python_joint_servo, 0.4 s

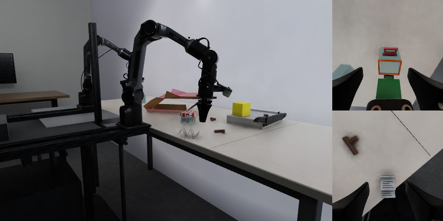R joints -54 105 -67 -2 62 -8, 160 -563 87, -5 6 -100, -74 -67 0, 70. L joints -15 95 -60 15 62 66, 291 272 113, 3 24 -97, -100 -2 -4, 85. Camera -471 -1174 271, 58 79 -18, 80 -60 -1
right.servo_j([-0.946, 1.826, -1.162, -0.028, 1.077, -0.140])
right.gripper.move(0.070)
left.servo_j([-0.253, 1.665, -1.045, 0.260, 1.079, 1.148])
left.gripper.move(0.085)

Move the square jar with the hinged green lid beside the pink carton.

left.servo_j([-0.224, 1.719, -0.945, 0.288, 1.002, 1.132])
